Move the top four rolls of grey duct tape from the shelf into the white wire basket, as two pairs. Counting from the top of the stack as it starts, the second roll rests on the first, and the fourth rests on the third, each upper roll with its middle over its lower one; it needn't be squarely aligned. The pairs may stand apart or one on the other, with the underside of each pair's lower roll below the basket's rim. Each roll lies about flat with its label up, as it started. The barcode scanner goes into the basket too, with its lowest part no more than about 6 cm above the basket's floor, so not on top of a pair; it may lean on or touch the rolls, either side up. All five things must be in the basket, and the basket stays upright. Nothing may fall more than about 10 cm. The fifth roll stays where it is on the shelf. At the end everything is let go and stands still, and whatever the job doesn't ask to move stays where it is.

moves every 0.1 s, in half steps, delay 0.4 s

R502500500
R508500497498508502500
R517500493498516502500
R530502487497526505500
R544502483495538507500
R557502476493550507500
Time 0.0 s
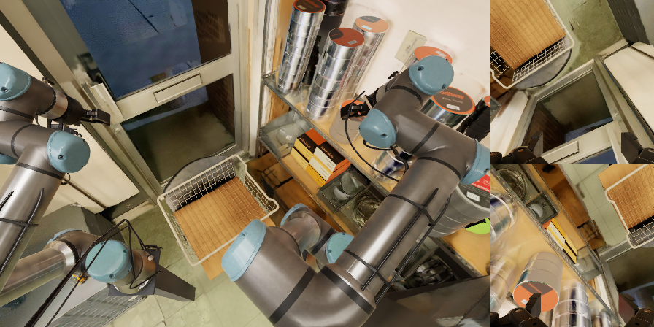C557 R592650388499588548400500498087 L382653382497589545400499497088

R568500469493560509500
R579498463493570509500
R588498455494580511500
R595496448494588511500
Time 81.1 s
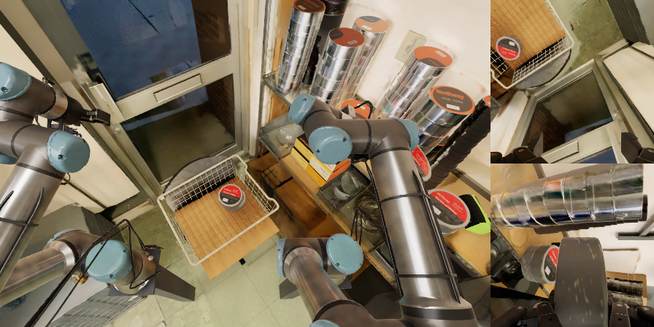C557 R606644347589544488544410495051 L382653382497589545400499497088

R494504523500498500490
R485508547500494500490
R473514580500492502490
R456522615503488504490
R437534646503486504490
R416550676503484506490
R391570700501482506490
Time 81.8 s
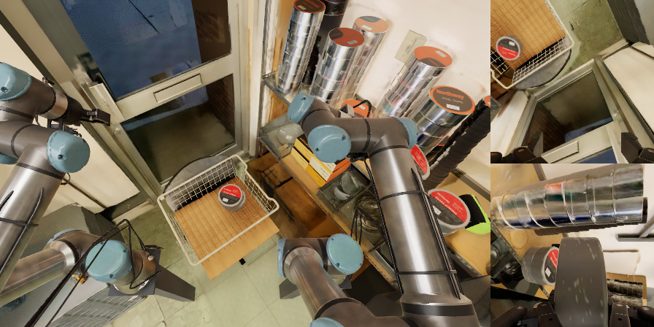C557 R606645349589544489544410496051 L382653382497589545400499497088

R364594719501480506490
R386580671501484504490
R365602676501482506490
R339628681501480506490
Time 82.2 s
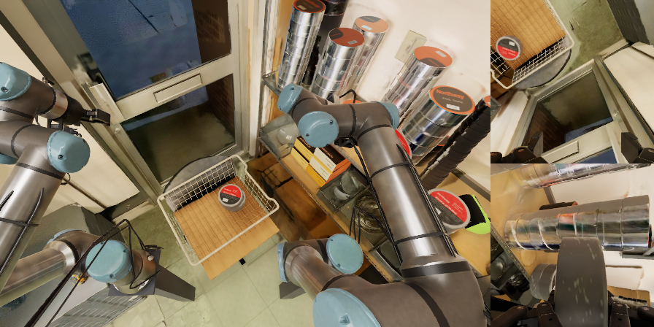C557 R599648366589545494545411497051 L382653382497589545400499497088

R368608644501484504490
R337640653499482504490
R308672653499480506490
R341646620499484504490
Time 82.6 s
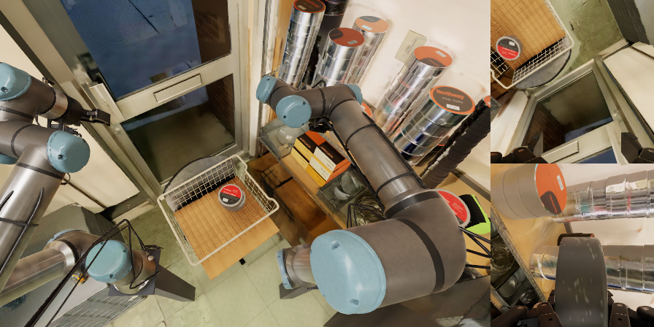C557 R585658389588547501547412500051 L382653382497589545400499497088

R309684621499480506490
R358640582501486504490
R323682584501484504490
R366642559500488502490
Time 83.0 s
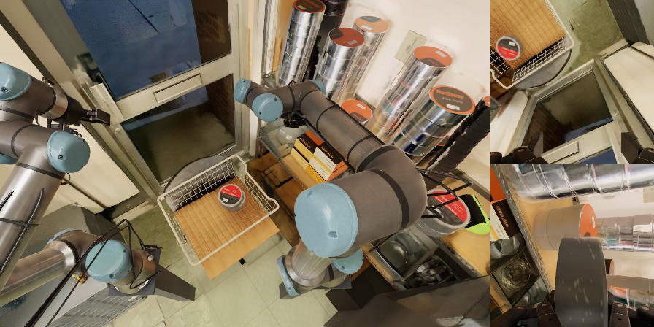C557 R566674408587549508549413504051 L382653382497589545400499497088

R329690557499484504490
R369650540498488502490
R333700534499484504490
R372658521498488502490
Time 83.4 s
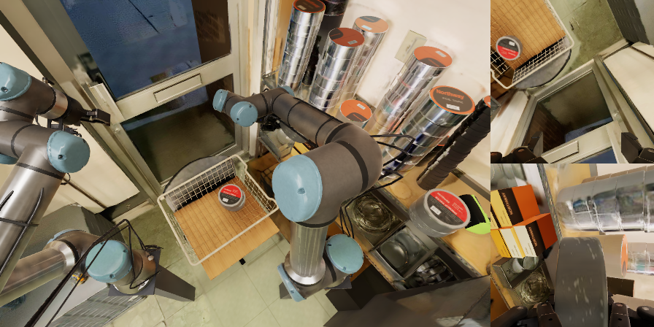C557 R546693420585550514550414508051 L382653382497589545400499497088

R340708510499486504490
R377662504498490502490
R352710490498486502490
R337748472498484502490
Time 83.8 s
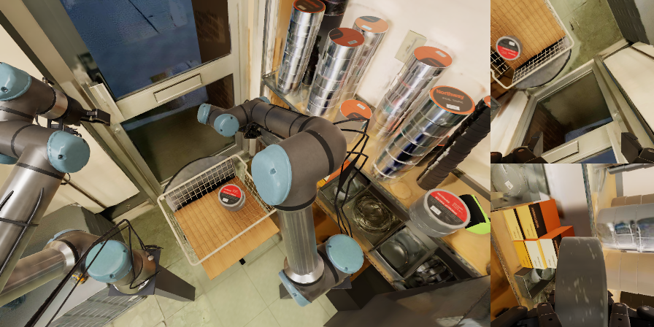C557 R528713426584551519550414511051 L382653382497589545400499497088

R368706471500486502490
R359736454498486502490
R400674462500490502490
R396700444498488502490
